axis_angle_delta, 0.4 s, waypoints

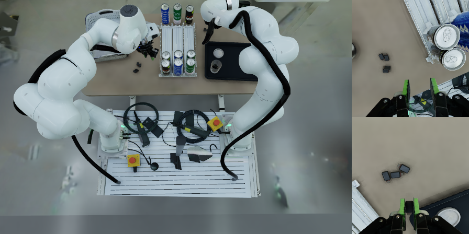R 608 -234 77, -1 0 -100, -47 -88 0, 14. L 351 147 184, 3 -9 -100, -40 -92 7, 40. Camera -242 6 1151, 24 0 -97, -1 -100 0

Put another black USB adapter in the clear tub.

right position: -14.6 -1.1 3.8; rotation: -0.38 -0.89 -0.24 0.4; gripper: 0.0
left position: -0.4 9.2 -9.4; rotation: 0.63 0.15 -0.76 6.2; gripper: 3.9
